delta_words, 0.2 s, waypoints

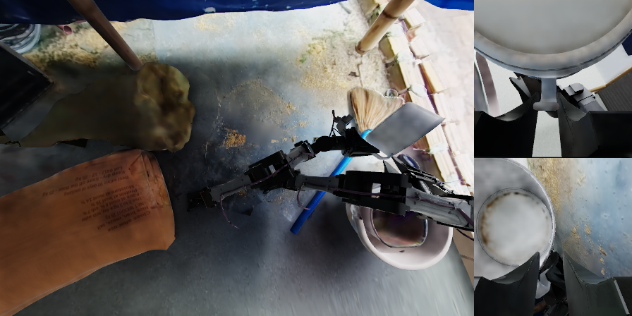R 605 523 64, 22 49 84, -15 87 -47, 28. L 529 514 102, 91 -41 -2, -41 -90 14, 22. Camera 784, 6 99 14, 100 -6 0

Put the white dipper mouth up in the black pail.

R left 1 away 2 tipaway 0 open 2 L right 0 tipaway 0 close 22
